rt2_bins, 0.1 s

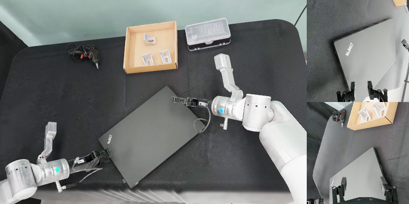R 526 -130 82, 42 78 -46, 28 -59 -75, 69. L 348 116 65, 40 -59 -70, 30 -64 71, 27. Camera 136 -222 873, 43 21 -88, 4 -98 -21

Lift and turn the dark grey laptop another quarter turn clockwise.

0 128 128 125 128 124 132 0 128 129 125 129 130 133 158
